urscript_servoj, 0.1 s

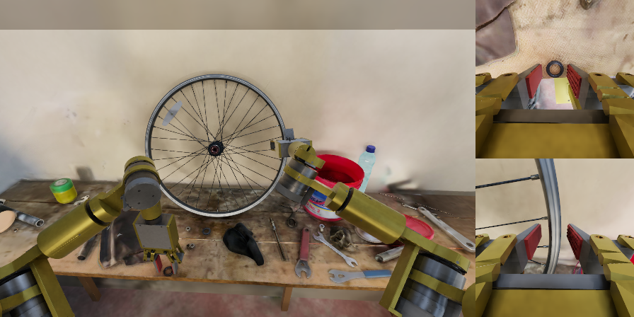R joints -38 99 -148 75 -21 -76 -124, 785 -161 268, 93 -4 -37, 0 -99 11, 41. L joints -135 -90 144 -94 -40 118 -61, 459 213 22, 1 0 -100, -7 -100 0, 40. Torso joints 295. Base. Camera 55 -1 641, 86 1 -52, 1 -100 0
servoj([-0.6708, 1.7335, -2.5804, 1.3049, -0.3639, -1.3350, -2.1593]) # right
rq_move(128) # right
servoj([-2.3594, -1.5718, 2.5106, -1.6451, -0.6973, 2.0561, -1.0712]) # left
rq_move(133) # left
set_torso([0.295])
set_base([0.000, 0.000, 0.0000])

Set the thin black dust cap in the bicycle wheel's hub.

rq_move(146) # right
servoj([-2.3557, -1.5718, 2.5108, -1.6451, -0.6938, 2.0533, -1.0712]) # left
rq_move(134) # left
set_base([0.000, 0.000, -0.0004])
